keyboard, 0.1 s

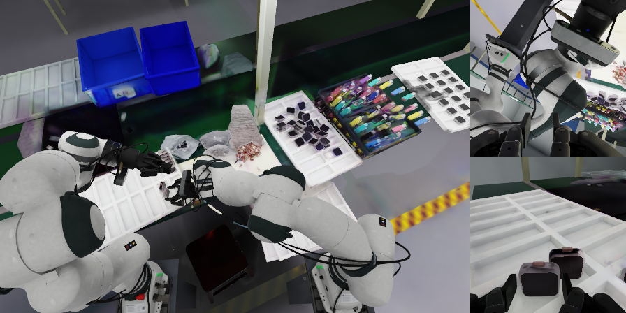R -343 1110 463, -92 39 4, 5 1 100, 58. L -271 827 447, 90 43 -8, -11 40 91, 30. Camera 1147, -2 86 51, 100 2 0

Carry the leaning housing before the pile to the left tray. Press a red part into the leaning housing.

R> d3 r1 s1
